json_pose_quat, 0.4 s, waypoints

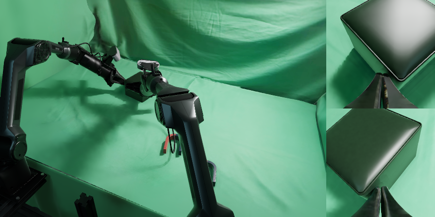R 492 129 56, 58 45 -68, 47 -87 -18, 0. L 519 252 57, 47 -59 -65, -79 -62 -1, 0. Camera -304 -330 655, 72 35 -60, 44 -90 1
{"right": {"position": [0.492, 0.129, 0.056], "rotation": [0.176, -0.895, -0.189, -0.363], "gripper": 0.000}, "left": {"position": [0.519, 0.252, 0.057], "rotation": [0.179, 0.816, -0.400, 0.378], "gripper": 0.000}}

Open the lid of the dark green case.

{"right": {"position": [0.502, 0.132, 0.070], "rotation": [0.173, -0.899, -0.181, -0.360]}, "left": {"position": [0.515, 0.234, 0.071], "rotation": [0.180, 0.813, -0.409, 0.373]}}
